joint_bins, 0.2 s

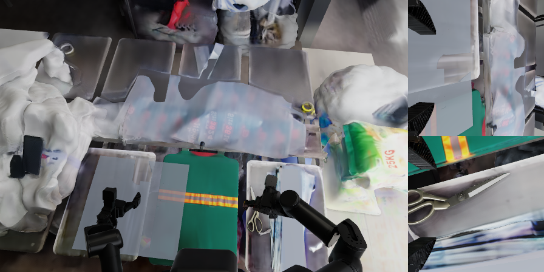R joints -42 -57 68 -94 -137 30 -63, 369 -274 48, 2 1 -100, -35 -93 -2, 105. L joints 8 9 18 -115 -8 47 -37, 470 342 127, 77 -20 -60, -22 -97 3, 105. Camera 39 8 1425, 48 -2 -88, -3 -100 1

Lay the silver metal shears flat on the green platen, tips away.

128 128 128 128 128 128 129 245 128 128 128 128 128 128 128 255
